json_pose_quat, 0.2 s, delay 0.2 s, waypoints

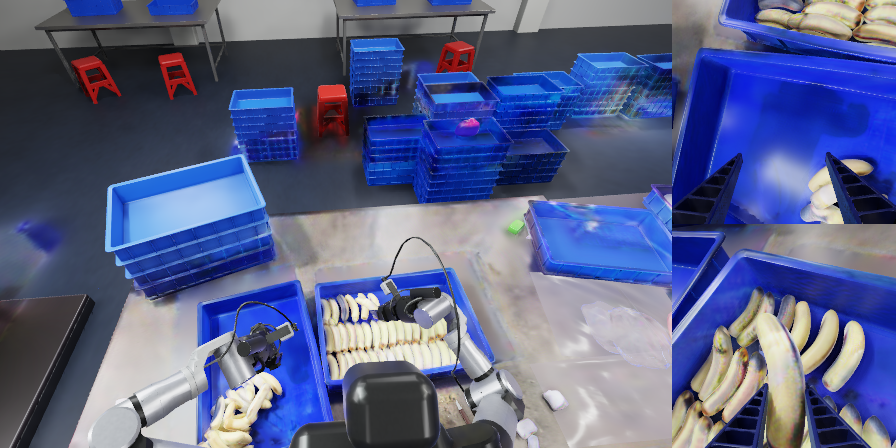R 532 -108 138, 50 55 -67, 55 -80 -24, 32. L 394 238 215, 53 -28 -80, -82 -42 -39, 74. Camera -111 71 1253, 70 -4 -71, -7 -100 -1
{"right": {"position": [0.532, -0.108, 0.138], "rotation": [0.221, -0.885, -0.226, -0.342], "gripper": 0.032}, "left": {"position": [0.394, 0.238, 0.215], "rotation": [0.037, -0.784, 0.536, -0.311], "gripper": 0.074}}

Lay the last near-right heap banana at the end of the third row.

{"right": {"position": [0.579, -0.181, 0.103], "rotation": [0.116, -0.912, 0.022, -0.393], "gripper": 0.014}, "left": {"position": [0.392, 0.239, 0.212], "rotation": [0.037, -0.787, 0.536, -0.305], "gripper": 0.075}}
